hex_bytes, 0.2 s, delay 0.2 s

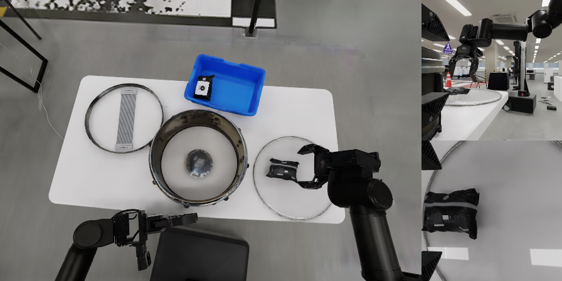R 325 775 120, -34 94 5, -15 0 -99, 104. L -48 727 -52, 99 0 14, 0 100 0, 73. Camera 861, 0 96 28, 100 0 0

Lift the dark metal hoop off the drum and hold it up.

8008008008008008000007DB7FB84C7FB804807703
